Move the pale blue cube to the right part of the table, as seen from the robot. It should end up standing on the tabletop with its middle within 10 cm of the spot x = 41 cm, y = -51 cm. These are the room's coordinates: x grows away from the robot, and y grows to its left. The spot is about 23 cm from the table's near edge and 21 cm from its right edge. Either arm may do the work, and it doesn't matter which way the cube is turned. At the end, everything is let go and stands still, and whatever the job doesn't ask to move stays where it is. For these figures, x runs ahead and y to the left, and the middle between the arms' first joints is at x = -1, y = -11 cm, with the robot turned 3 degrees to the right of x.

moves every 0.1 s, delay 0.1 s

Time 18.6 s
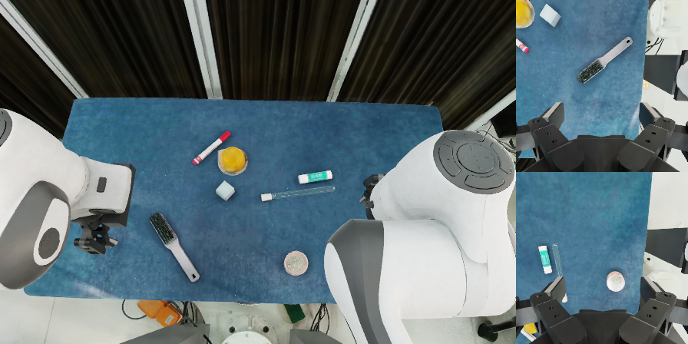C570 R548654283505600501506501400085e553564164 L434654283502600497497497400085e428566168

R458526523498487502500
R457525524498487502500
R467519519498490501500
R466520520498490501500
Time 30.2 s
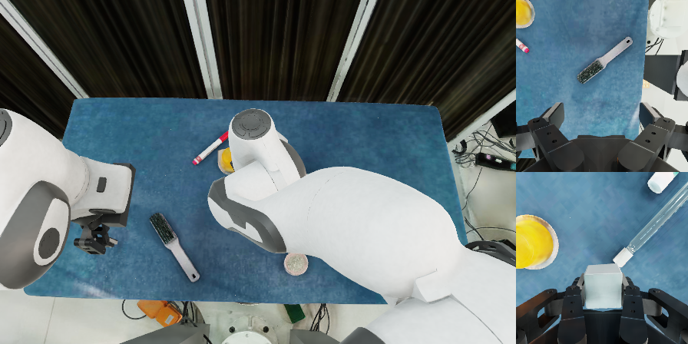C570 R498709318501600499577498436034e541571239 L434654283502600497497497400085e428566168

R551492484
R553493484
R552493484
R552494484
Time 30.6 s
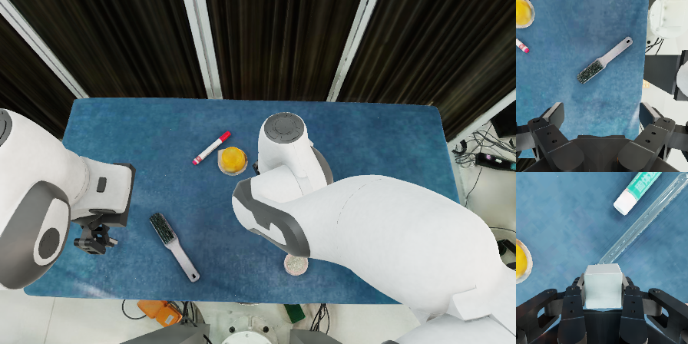C570 R514708316501600498577498436034e546568235 L434654283502600497497497400085e428566168

R552494484
R550494485
R550495485
R550495485
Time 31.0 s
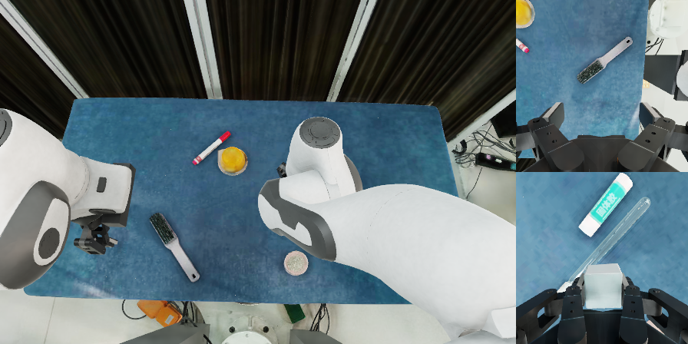C570 R527708314501600498577498436034e549566232 L434654283502600497497497400085e428566168

R549496485
R550496485
R550497485
R548497485
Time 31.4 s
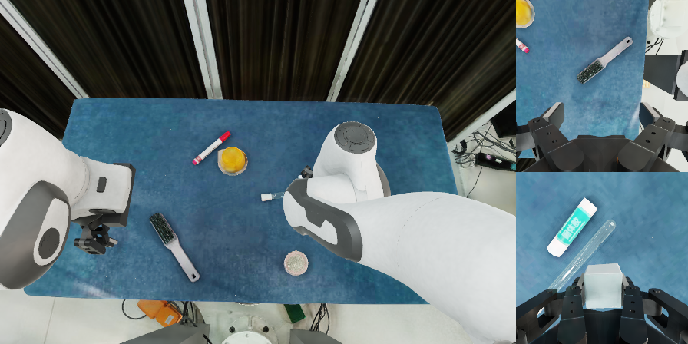C570 R541709312501600499577499436034e553565229 L434654283502600497497497400085e428566168

R548498485
R548498485
R547499485
R547500485
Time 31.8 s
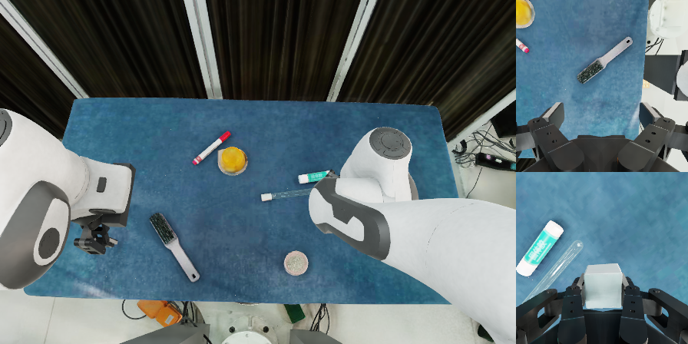C570 R556709310501600499577499436034e556565228 L434654283502600497497497400085e428566168

R547501486
R546502486
R546505487
R545508487
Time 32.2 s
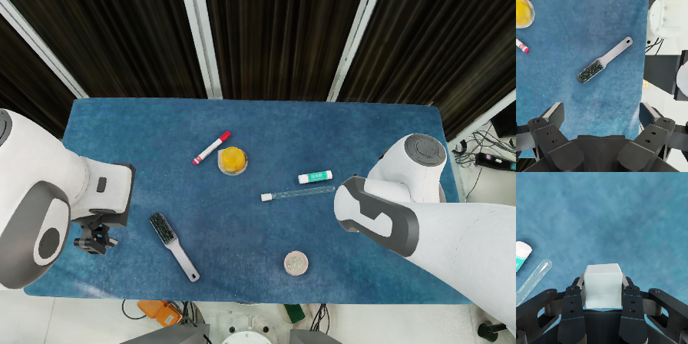C570 R573710307501600499577499436034e560565228 L434654283502600497497497400085e428566168

R544511488
R538517489
R532520491
R525521494
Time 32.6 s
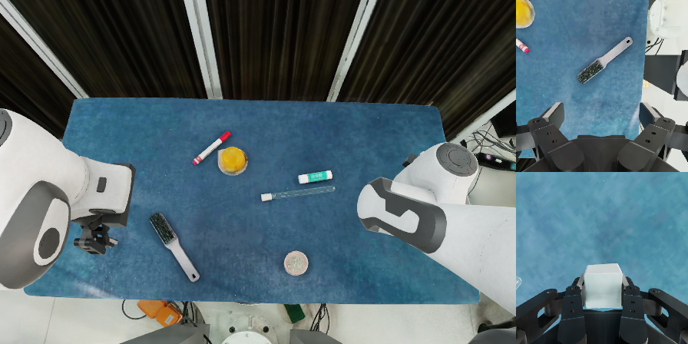C570 R585713304501600500577499436034e564566229 L434654283502600497497497400085e428566168

R519519496
R513514499
R508512500
R505512501
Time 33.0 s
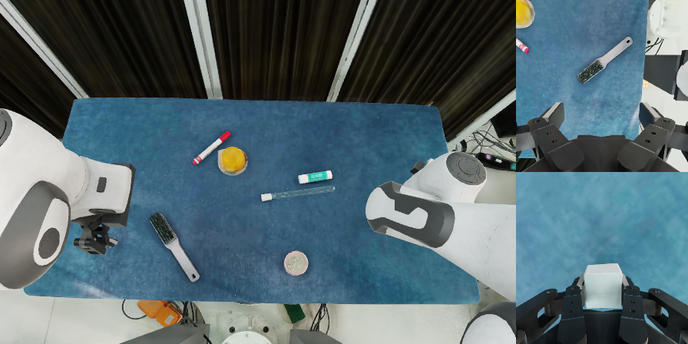C570 R590717303500600499577499436034e566567232 L434654283502600497497497400085e428566168

R504512501
R504512501
R504512500
R504512500
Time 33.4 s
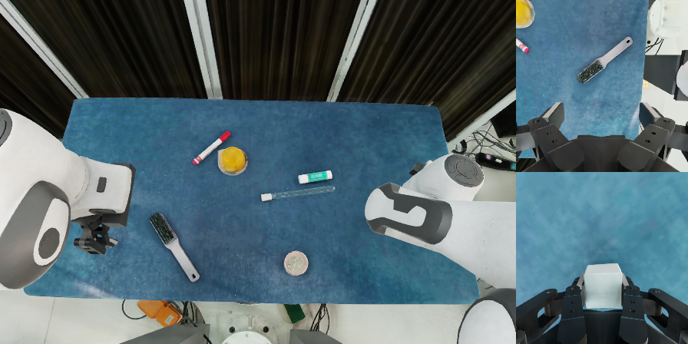C570 R590720303500600499577499436034e567569234 L434654283502600497497497400085e428566168

R504511500
R504508500
R503505501
R503503501
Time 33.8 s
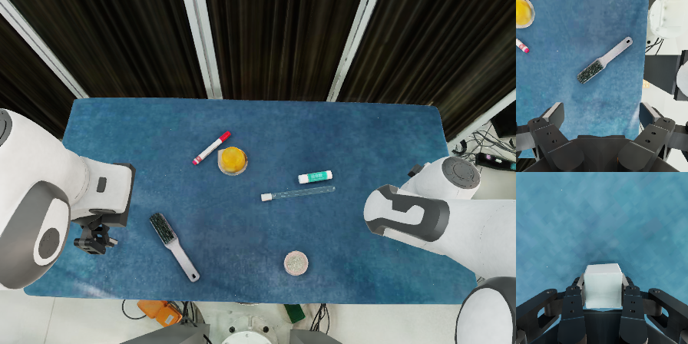C570 R590723303500600499577499436034e568570236 L434654283502600497497497400085e428566168

R503501501
R503501500
R503501500
R502501499
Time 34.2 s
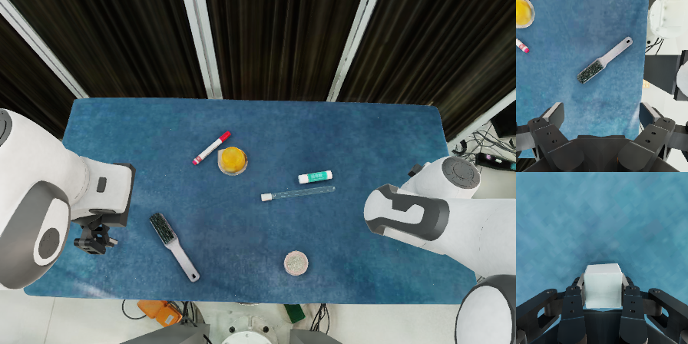C570 R591723303500600500577500436034e568570237 L434654283502600497497497400085e428566168

R501501498
R500501498
R499500498
R499500498
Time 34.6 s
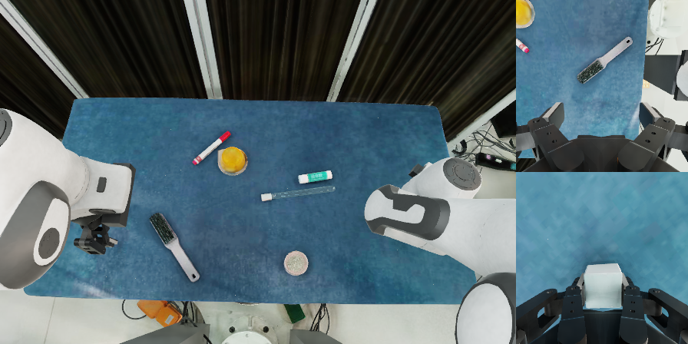C570 R591723303501600500577500436034e568571237 L434654283502600497497497400085e428566168

R499500498
hold
hold
hold
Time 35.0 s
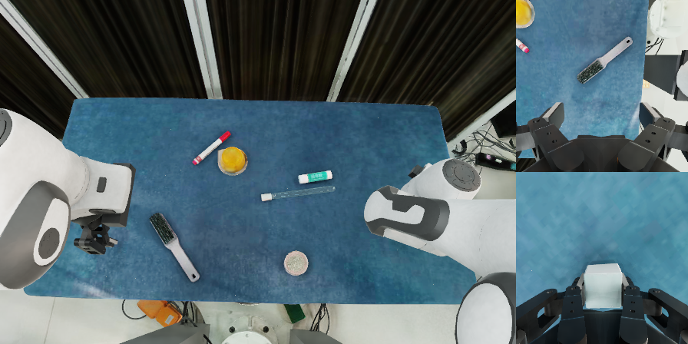C570 R591724303501600500577500436034e568571237 L434654283502600497497497400085e428566168

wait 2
R500498500500500500526
R500498500500500500526
R500498500500500500526
R500498500500500500519
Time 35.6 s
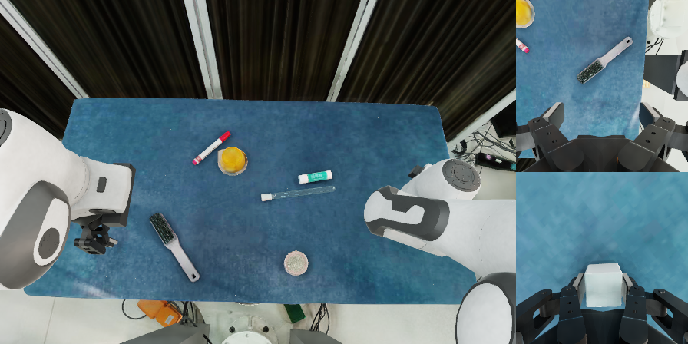C570 R591724303501600500577500436046e568571237 L434654283502600497497497400085e428566168

R500498500500500500510
hold
hold
hold
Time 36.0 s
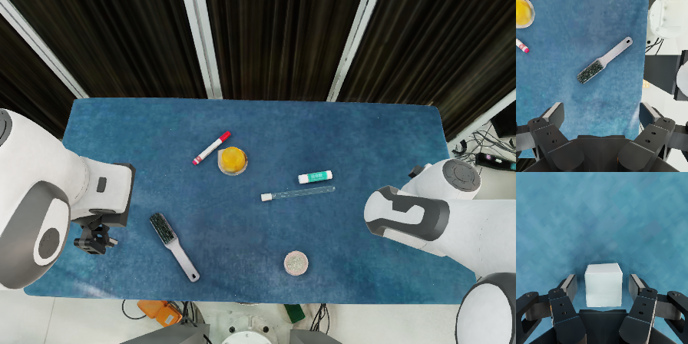C570 R591724303501600501577500436060e568571237 L434654283502600497497497400085e428566168

hold
hold
hold
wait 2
R499490499500500500525
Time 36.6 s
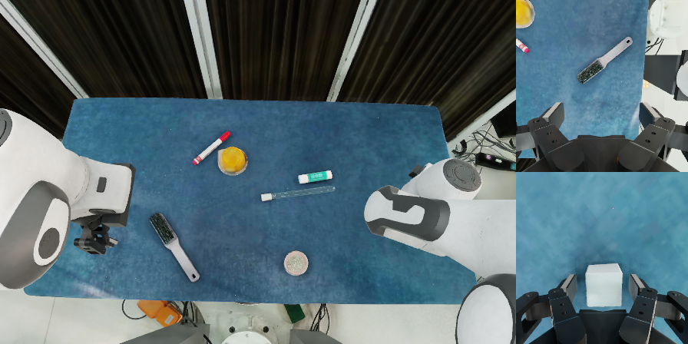C570 R591723303501600501577500436060e568570236 L434654283502600497497497400085e428566168

R500480499500500500525
R500461499500500500522
R499445499499500500513
R499434498
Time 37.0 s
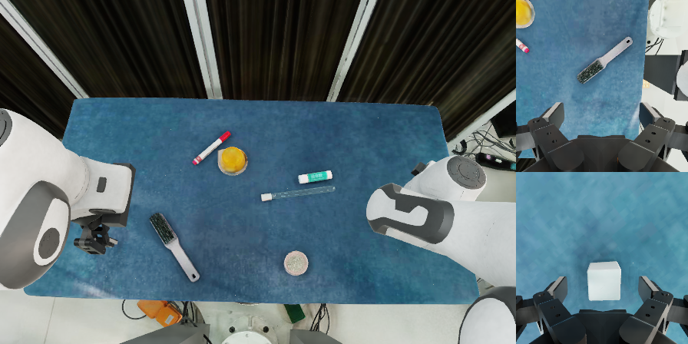C570 R591718303501600501577500436083e567568232 L434654283502600497497497400085e428566168

R499428497
R499447496
R499469495
R499489495
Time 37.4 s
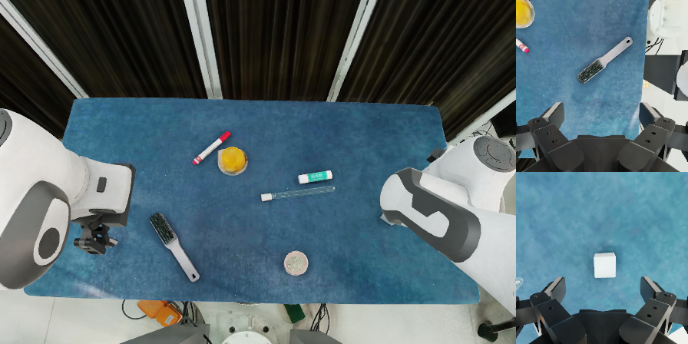C570 R591698304501600502577501436085e562562219 L434654283502600497497497400085e428566168

R499501495
R499505496
R500504498
R501503500
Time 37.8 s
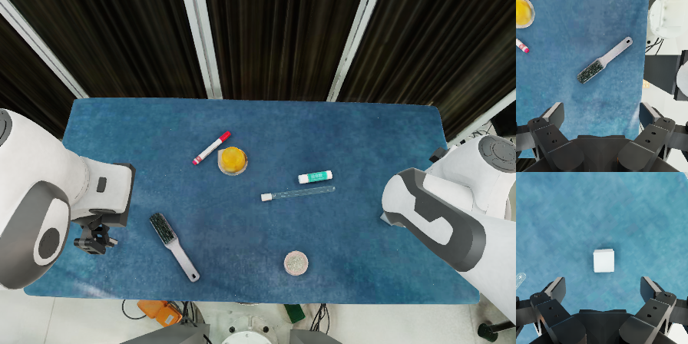C570 R591698303501600501577500436085e561561216 L434654283502600497497497400085e428566168

R501502502
R501502502
R501502502
R501501503
R502500503
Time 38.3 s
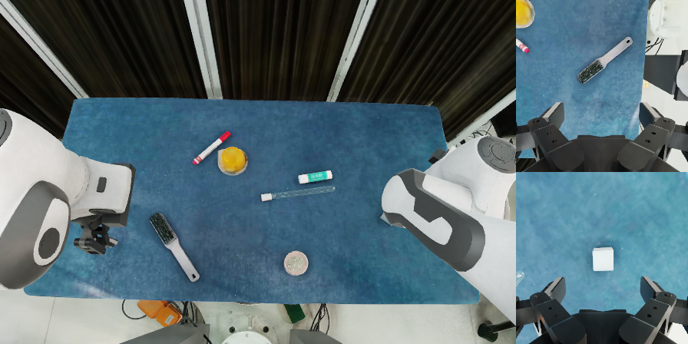C570 R591698302500600500577500436085e561561216 L434654283502600497497497400085e428566168

R502500503
R501499502
hold
hold
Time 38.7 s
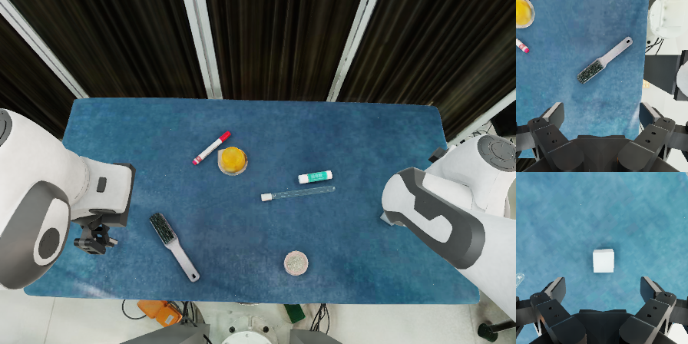C570 R591698303501600500577500436085e561561217 L434654283502600497497497400085e428566168

hold
hold
hold
hold
